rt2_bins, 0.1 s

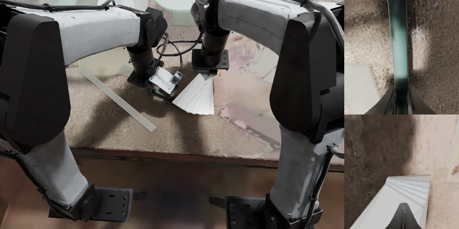R 393 -71 33, 1 0 -100, 1 -100 0, 0. L 348 107 24, 1 0 -100, -91 41 -1, 13. Camera 46 4 525, 39 5 -92, 6 -100 -3

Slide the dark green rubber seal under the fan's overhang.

0 128 128 128 128 128 128 255 128 127 128 128 128 128 236
